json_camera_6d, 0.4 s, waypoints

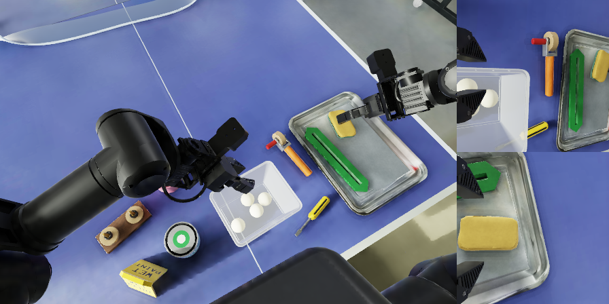R 390 -110 801, -10 11 99, 96 -25 12, 86. L 42 65 661, 48 19 86, 51 74 -45, 39. Camera 756, 0 -43 -90
{"right": {"position": [0.390, -0.110, 0.801], "rotation": [-0.262, -0.962, 0.083, 0.960, -0.251, 0.121], "gripper": 0.086}, "left": {"position": [0.042, 0.065, 0.661], "rotation": [0.716, -0.650, -0.256, 0.508, 0.736, -0.448], "gripper": 0.039}}

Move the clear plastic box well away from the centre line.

{"right": {"position": [0.390, -0.110, 0.801], "rotation": [-0.263, -0.961, 0.082, 0.960, -0.252, 0.122], "gripper": 0.086}, "left": {"position": [0.040, 0.077, 0.684], "rotation": [0.722, -0.646, -0.247, 0.506, 0.737, -0.447], "gripper": 0.038}}
